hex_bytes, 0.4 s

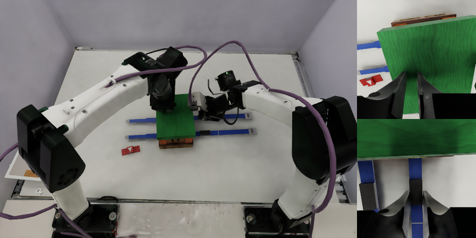R 98 669 353, -62 78 8, -5 -14 99, 19. L -49 564 330, 4 93 36, 100 -2 -6, 14. Camera 706, -1 89 45, 100 1 0

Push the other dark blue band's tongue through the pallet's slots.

80D7F880A8007FE7F59BF81E7E980881981C7F5D98
